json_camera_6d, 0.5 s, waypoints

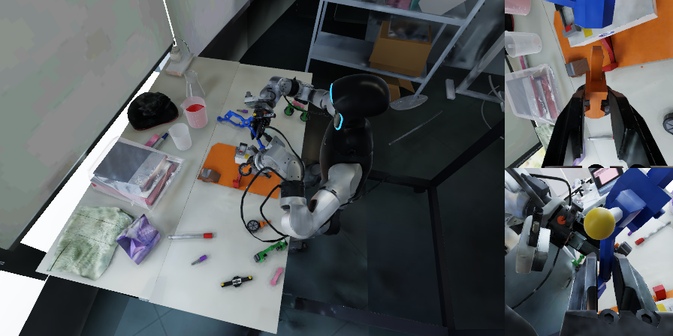R 9 -100 838, -30 87 -40, -84 -3 54, 10. L -3 -12 843, -38 9 92, 68 70 21, 18. Camera 902, 0 -53 -85
{"right": {"position": [0.009, -0.100, 0.838], "rotation": [-0.458, -0.498, -0.737, -0.839, -0.033, 0.544], "gripper": 0.010}, "left": {"position": [-0.003, -0.012, 0.843], "rotation": [0.625, -0.707, 0.330, 0.680, 0.701, 0.215], "gripper": 0.018}}

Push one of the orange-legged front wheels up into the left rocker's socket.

{"right": {"position": [0.009, -0.100, 0.838], "rotation": [-0.458, -0.497, -0.737, -0.839, -0.033, 0.543], "gripper": 0.000}, "left": {"position": [0.001, -0.022, 0.845], "rotation": [0.632, -0.702, 0.328, 0.672, 0.708, 0.219], "gripper": 0.000}}
